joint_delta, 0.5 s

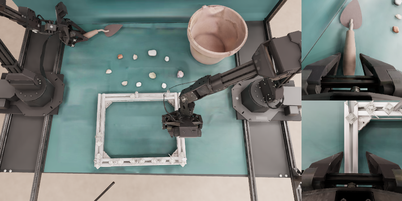R joints 10 15 31 -135 -48 66, -168 -130 34, -53 0 -85, -4 100 2, 50. L joints 91 14 52 95 -53 -47, 298 310 26, 21 -79 -58, -88 -40 24, 40. Camera -302 -6 895, 31 -1 -95, 2 -100 1

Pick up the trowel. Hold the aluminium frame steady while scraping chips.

R498512510505507487498 L501508504491501517499
